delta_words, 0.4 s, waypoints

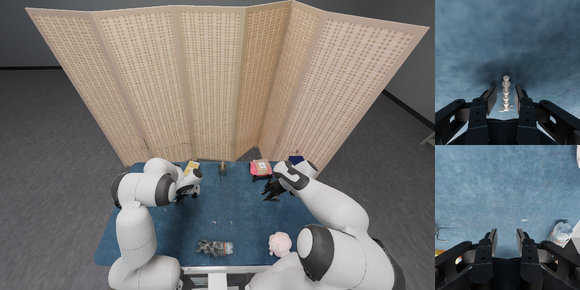R 277 932 484, -52 86 -2, 4 0 -100, 28. L -272 1128 557, -49 87 -7, 3 -6 -100, 28. Camera 1150, 0 72 69, 100 0 0

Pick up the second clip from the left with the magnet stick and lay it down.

R open 1 L left 7 up 83 away 13 tipaway 3 tipleft 1 open 1
